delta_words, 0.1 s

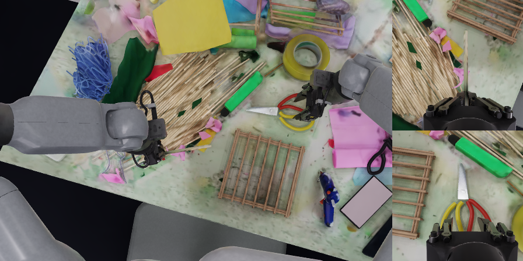R 277 1294 400, -29 96 4, 11 0 99, 51. L -86 1240 265, 24 97 4, 17 0 -99, 7. Camera 1331, 0 97 25, 100 0 0

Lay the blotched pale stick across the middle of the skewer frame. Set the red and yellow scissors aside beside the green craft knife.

R right 1 up 22 near 4 tipaway 0 close 39 L right 16 down 2 near 3 cw 2 close 7
